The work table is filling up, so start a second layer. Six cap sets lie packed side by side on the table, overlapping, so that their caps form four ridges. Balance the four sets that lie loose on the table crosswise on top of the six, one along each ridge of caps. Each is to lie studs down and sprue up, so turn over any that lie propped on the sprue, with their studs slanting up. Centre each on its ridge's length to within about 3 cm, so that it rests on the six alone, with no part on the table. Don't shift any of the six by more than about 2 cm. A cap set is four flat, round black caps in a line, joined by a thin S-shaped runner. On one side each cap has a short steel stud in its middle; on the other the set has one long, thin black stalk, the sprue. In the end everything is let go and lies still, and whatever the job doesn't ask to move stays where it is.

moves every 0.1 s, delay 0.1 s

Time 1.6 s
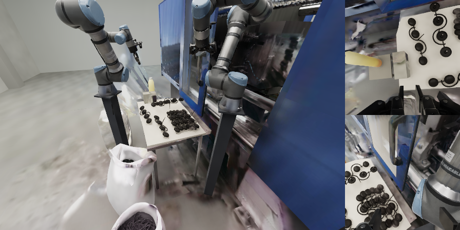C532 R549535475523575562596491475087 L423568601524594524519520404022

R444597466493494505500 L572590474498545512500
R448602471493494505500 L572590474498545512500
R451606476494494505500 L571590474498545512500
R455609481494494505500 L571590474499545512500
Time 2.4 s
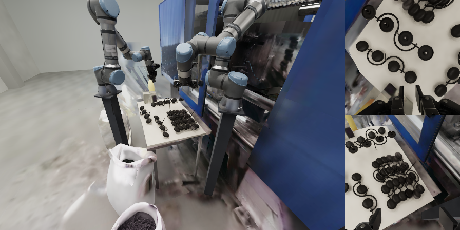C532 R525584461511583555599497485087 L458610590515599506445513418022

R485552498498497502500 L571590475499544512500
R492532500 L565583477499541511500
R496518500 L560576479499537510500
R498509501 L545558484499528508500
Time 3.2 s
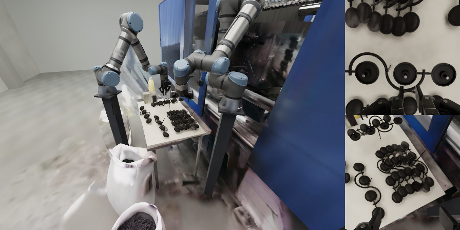C532 R520600460508584553599499488087 L483642581501600500408501460022

L503504499
L501503499
L501502500
hold
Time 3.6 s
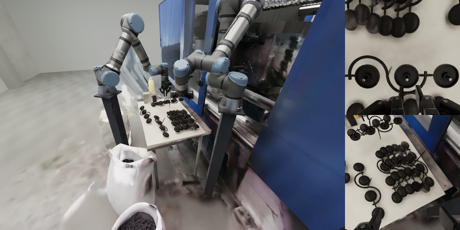C532 R520600460508584553599499488087 L484644581500600500408500462022

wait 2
L501506501
L501512501
L501525502499501500500
L501536502
L501541502
L501542501
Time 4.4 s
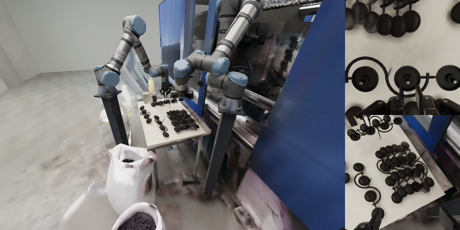C532 R520600461508584554599499488087 L484649581500600500407500463022

L500535501
L500528500
L500518500
L500511500
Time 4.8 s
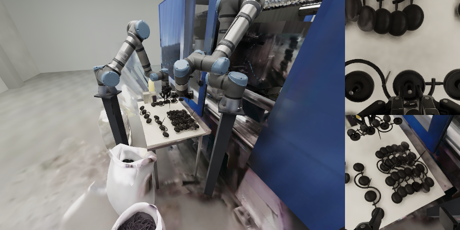C532 R520600461508584554599499488087 L485657581500600499407500463022

L500505500499500500478
L500502500499500500478
L500500500499500500478
hold
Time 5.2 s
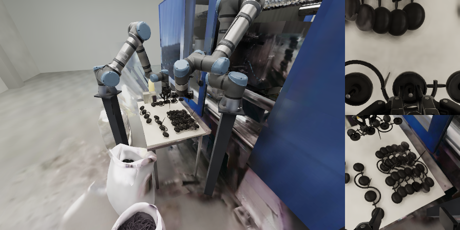C532 R520600461508584554599499488087 L485659581500600499407500463017

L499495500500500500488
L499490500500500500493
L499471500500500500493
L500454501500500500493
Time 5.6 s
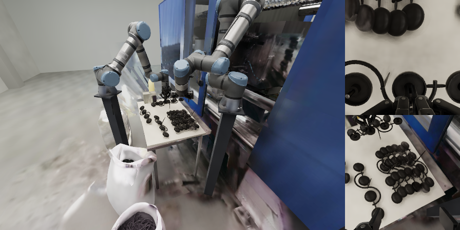C532 R520600461508584554599499488087 L485659581500600499407499463007

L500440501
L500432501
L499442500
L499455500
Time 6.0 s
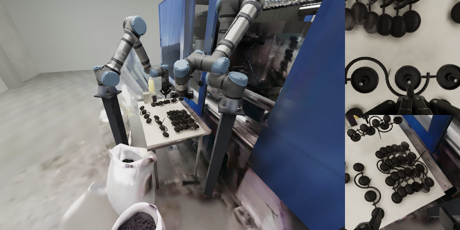C532 R520600461508584554599499488087 L485646581500600499407499463000

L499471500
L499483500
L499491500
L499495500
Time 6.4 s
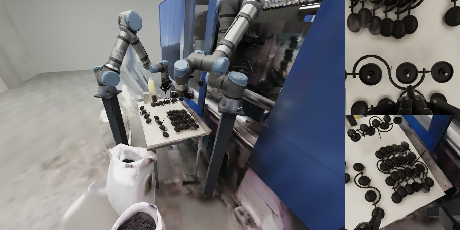C532 R520600461508584554599499488087 L485638581500600499407499463000

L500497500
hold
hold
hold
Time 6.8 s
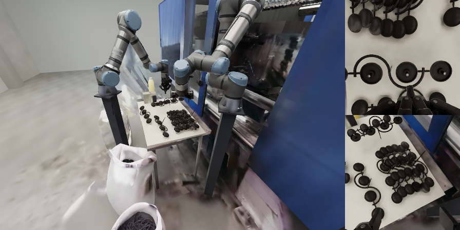C532 R520600461508584554599499488087 L485636581500600499407499463000

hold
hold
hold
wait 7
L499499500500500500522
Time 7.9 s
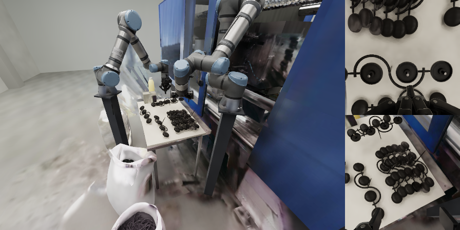C532 R520600461508584554599499488087 L485637582500600499407499463000

L499499500500500500522
L499505500500500500522
L499510499500500500522
L499525499501500499512
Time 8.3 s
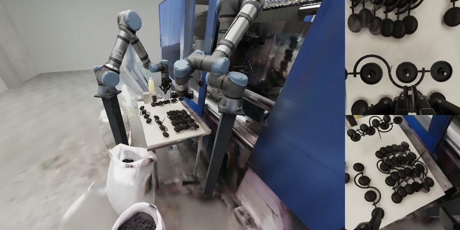C532 R520600461508584554599499488087 L485637582500600499407499463016

L499539499501500498500
L499549499
L499555499502501498500
L499552499
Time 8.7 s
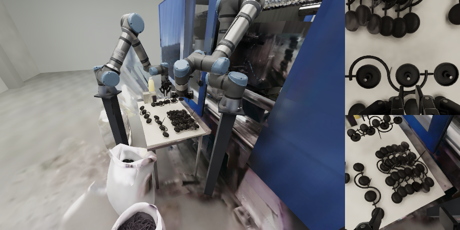C532 R520600461508584554599499488087 L485645581501600500407501463022

L499548499
L499537499
L500528500
L500518500
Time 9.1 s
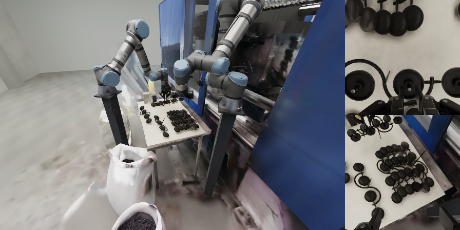C532 R520600461508584554599499488087 L484656581502600501407502463022

L500511500
L500505500500500499478
L500502500500500499478
L500500500500500500478
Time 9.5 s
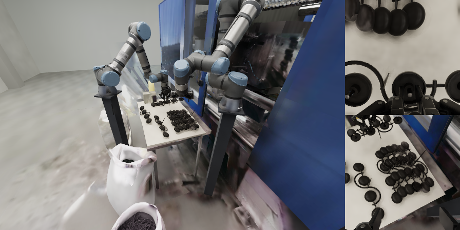C532 R520600461508584554599499488087 L485660581502600501407502464022

hold
L499500500500500500488
L499500500500500500493
L499495500500500500493
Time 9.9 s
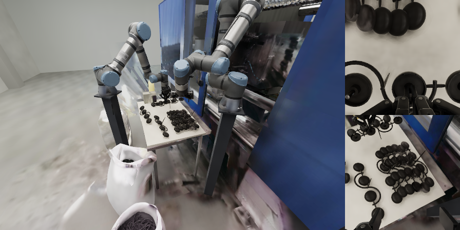C532 R520600461508584554599499488087 L485660581503600501407503464007

L499489500500500500493
L499471500
L500453501
L500440501
L500432501
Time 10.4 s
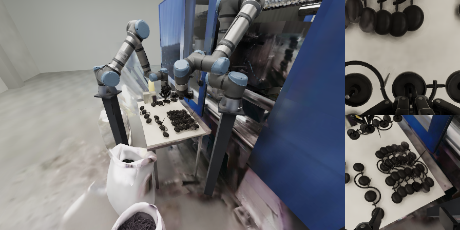C532 R520600461508584554599499488087 L485654581502600501407503464007

L499442501
L499454500
L499470500
L499483500
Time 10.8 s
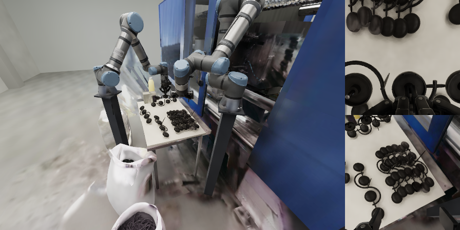C532 R520600461508584554599499488087 L485641581502600501407503464007

L500491500
L500495501
L500497501
L500497501
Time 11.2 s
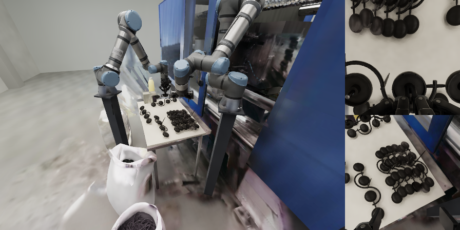C532 R520600461508584554599499488087 L485638581502600501407503464007

L500498501
L500498501
L500498501
L500498501
L500498501
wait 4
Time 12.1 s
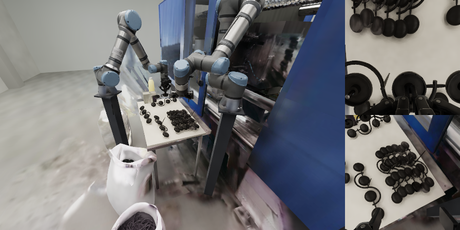C532 R520600461508584554599499488087 L485637581503600501407503464007

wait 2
R494503506503501500460 L498498494495502500493
R488505511505501500460 L496496488490503499493
R473511526513501499460 L491490474477508498493
R460516539519501498490 L487484462465512497493
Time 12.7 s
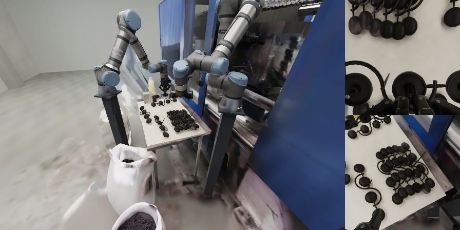C532 R519600462508583555599499488083 L484637580503600497406501465007

R447521553525501497460 L483477449454516496493
R438524562530501496460 L480472440446518495493
R433527568532501495472 L478468435441519494493
R430528571534501495475 L477465432438520494493
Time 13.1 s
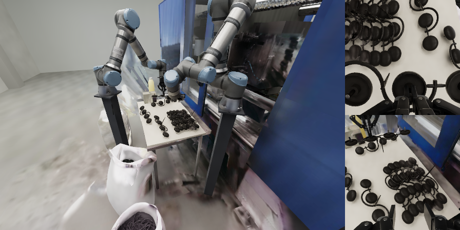C532 R507604473510571570599500486045 L480633569502593463403493478007

R428529573534501495479 L476464432436520494493
R428529573535501495490 L476464432436520494493
R434527567532501495500 L478466438441518494493
R440525561529501496500 L480469445446516495493
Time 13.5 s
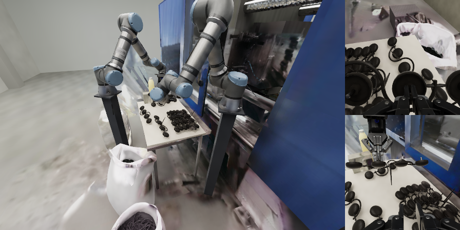C532 R490611489513548587599500485022 L474625552495562422400492500007

R454520546522501497500 L485476459459512496493
R467515534516501497500 L490482471470508497493
R480510521509500498500 L494489482482505498493
R489506512505500499500 L497494490490503499493
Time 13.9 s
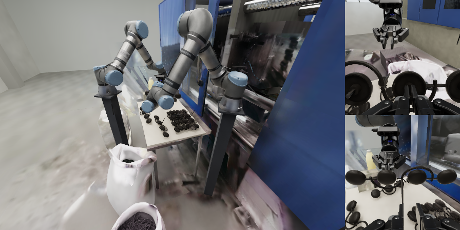C532 R478615501515529594599501484022 L470619541487530406401498513007

R495504506 L499498494495501500493
R498502503 L499500497
R500502502
hold
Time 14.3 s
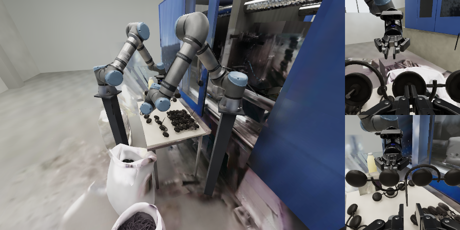C532 R476616503515527595599501484022 L469618539485524404401500515007

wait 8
R501501505
R501503511
R503506525
R504510537
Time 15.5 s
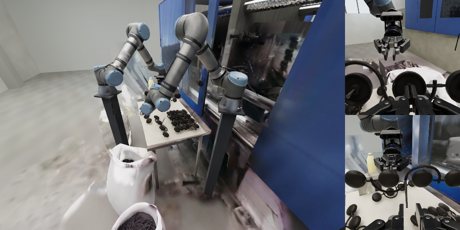C532 R476617505515526595599501484022 L469618539485524404401499515007

R506512546501500501500
R507514552
R507513550
R506512546
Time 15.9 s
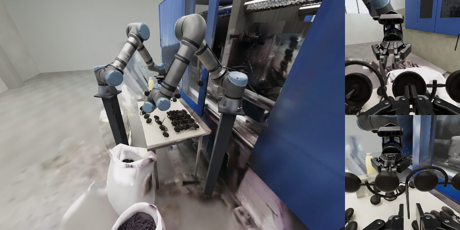C532 R477620515515526595599501484022 L469618539485524404401499515007

R505510536
R504507527
R502504516500500500478
R501502508500500500478
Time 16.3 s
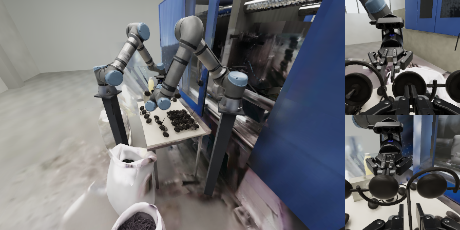C532 R478622524515526596599502484022 L469618539485524404401499515007

R500501504500500500478
hold
R500500501500500500486
R500500500500500500494
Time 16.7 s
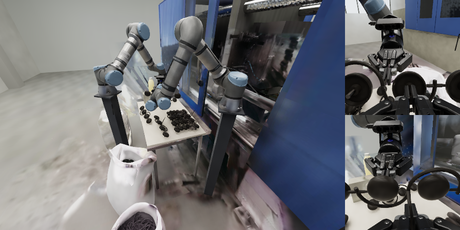C532 R478623526515526596599502484006 L469618539485524404401500515007

R500500500500500500494
R500500500500500500494 L501499500500500500515
L501499501500500500515
L502498508500500500515
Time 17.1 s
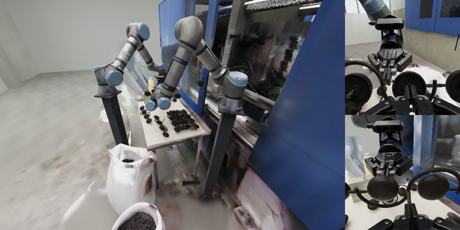C532 R478623526515526596599502484006 L469618539485524404401500515007

L503496514500500500515
R501500496499499500494 L505497531503499500510
R502500492497499500494 L507499546506498501500
R512496486488497500494 L511512564518493503500
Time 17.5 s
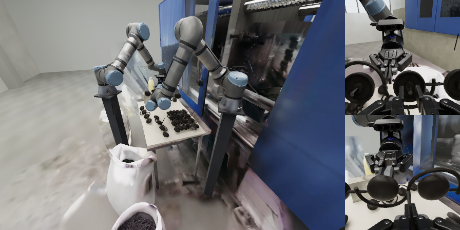C532 R479623526515526595599502484006 L470617543486525404401500515022

R521490480478495500494 L513524578530488505500
R538485478464491500494 L516539589543483507500
R551480476452488499494 L518549597553479508500
R562482476443485500494 L518556601559477509500
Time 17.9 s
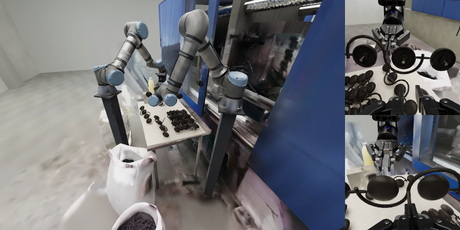C532 R484621522513541590599499487006 L473622560492545411400494506022

R568484475437483500494 L519559604562475510500
R571493474434482501494 L519560605564474510500
R572500473433481502494 L519559606564473509500
R572514473433481502494 L518554597560475508500
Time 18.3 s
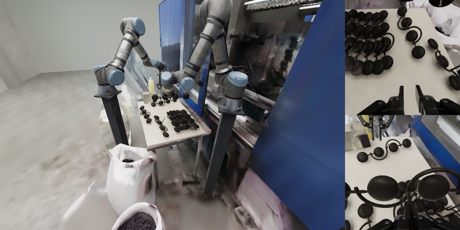C532 R501619517506580560600493499006 L477637584500582443402488483022

R571525472434482503494 L516548589555477507500
R565536474439484503494 L511537567542482505500
R559543477445486503494 L508526547530487504500
R544537482458490503494 L504516528518492502500
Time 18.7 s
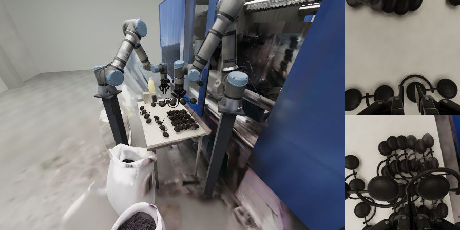C532 R519625511502600510599497517006 L480649606500599486408495461022

R531530487470493503494 L502510515510496501500
R518519492482496502494 L501507507505498501500
R509511496490498502494 L500505502
R503505499495499501494 L499504500
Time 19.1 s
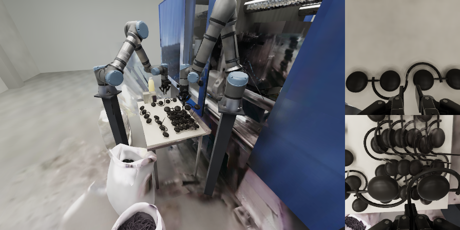C532 R528633507500598481597504523006 L481651611500600498410499456022

R501502500 L499503499
L499502499
L500502499
L500502499
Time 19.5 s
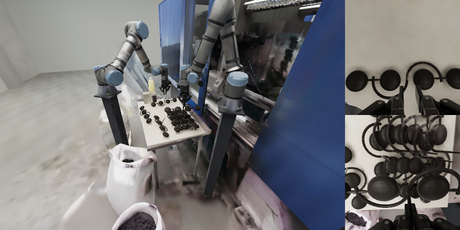C532 R529634507500598478597505524006 L481651611499600499410499456022

L500502499
L499502499
L499502499
L499502499
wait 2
R503502500503499499494 L500506500
R506505501505499498494 L500511500
R511514502509498497494 L500522500
R515522502512498496494 L501532500500499499500
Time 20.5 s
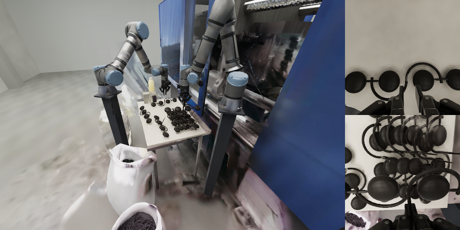C532 R529634508500598479597505524006 L481653611499600498410498456022

R513534502511498496494 L501540500
R510543501509498496494 L501546500
R504548499506499498494 L501544500
R498551498503499498494 L501540500
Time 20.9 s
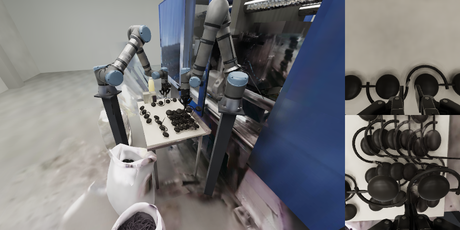C532 R532641508504599488597500526006 L481662611499600498411499455022

R495549497 L501531500
R492546497 L501523500
R492539497 L501514501501500500478
R494533498 L501507501501500500478
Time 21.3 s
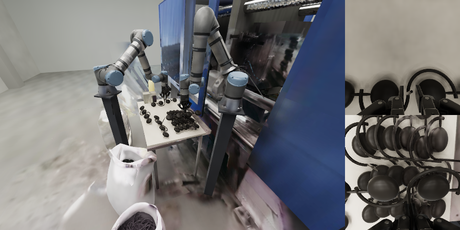C532 R531653508505599490596498526006 L481670611500600498411499455022

R496524499 L501503501501500500478
R498517499
R499510499 L501494501500500500488
R499506500 L500489500500500500494
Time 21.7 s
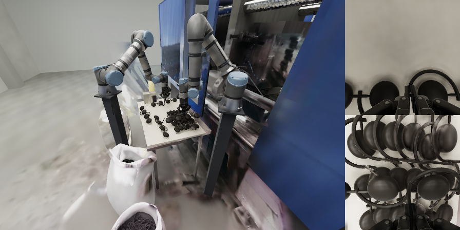C532 R530659507505599490596498526006 L481672611500600499411499455006

R500504500501500500516 L500470500500500500494
R500503500501500500516 L501453501500500499494
R500502500501500500516 L501439501
R500501500500500500516 L501431501
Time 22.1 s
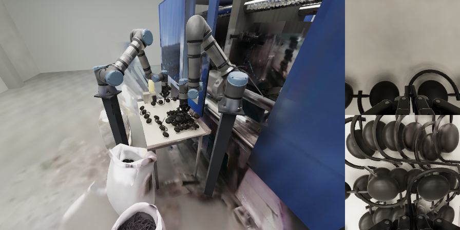C532 R529661507505599490596498526007 L481666611500600499411499455006

R501501499500500500513 L500441501
L500454500
L500470500
L500482500
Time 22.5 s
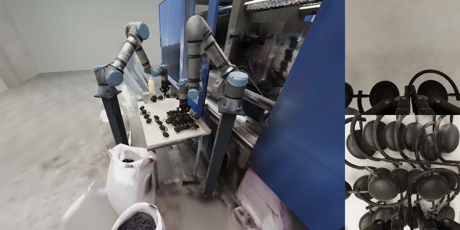C532 R529661507505599490596498526022 L481653611500600499411500455006

L500489501
L500494501
L500496501
hold
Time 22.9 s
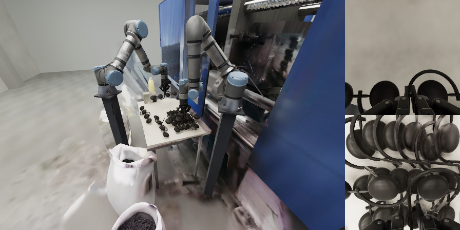C532 R529661507505599490596498526022 L481649611500600499411500455006

hold
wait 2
R499494501 L504499497500506501494
R499489502 L507499493501511501494
R500472502 L515497483501526502494
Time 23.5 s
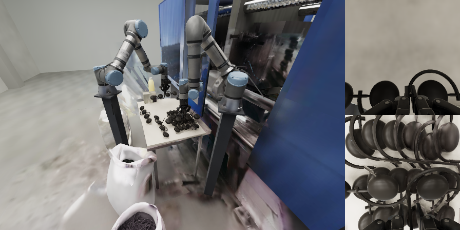C532 R530661507505599490596498526022 L481649611500600499411500455006

R500457503 L522495474502539503494
R503439497502495499540 L528493465502552504494
R505426490503491498540 L532491458502561505494
R505418472507479494540 L534490454502566506494
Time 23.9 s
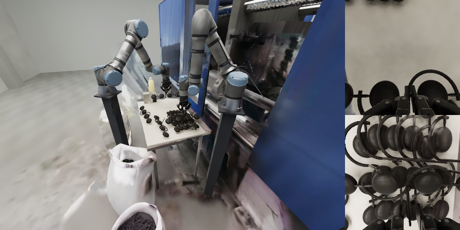C532 R530652507506599491596497527022 L486648605498600500402498483006

R505414456510469491540 L534490451501569506494
R504414440514460488540 L534489449501571507494
R504414430516453486540 L533489448500571507494
R504414424518449485529 L532489447500572507494
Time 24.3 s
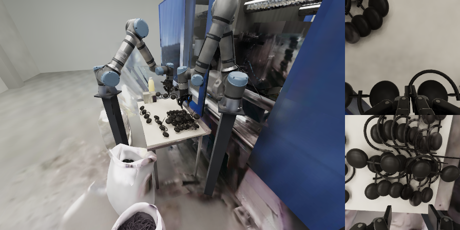C532 R530632498513599500587488547060 L494646594494600504408493538006

R503414421518447484526 L531488446500572508494
R502413420518446484522 L530488445500572508494
R501412419518445484511 L529488444500571509494
R501412419518445484500 L528487443500571510494
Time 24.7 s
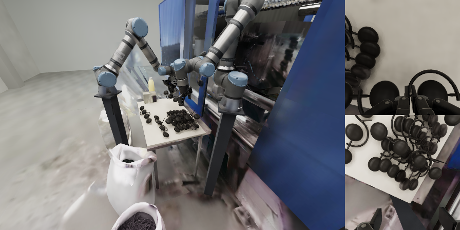C532 R531612479522595522557469576087 L501643581491599508446488583006

R501412419518445484500 L527487442499571510494
R500412419518445485500 L525487441499571511494
R500412418518445485500 L524486440499571512494
R499418424517449486500 L522486440499571512494
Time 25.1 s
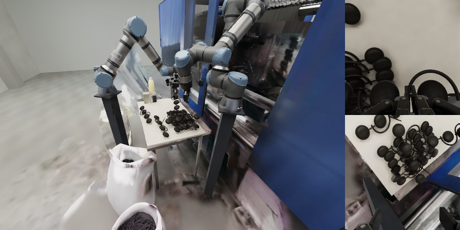C532 R531591459519587546513452587087 L508640567489598513503487599006

R499424429516453487500 L521486439499571513494
R500441446512465490500 L519485438499571513494
R500457460509474492500 L518485438499570514494
R500474476506484495500 L516486442499565513494
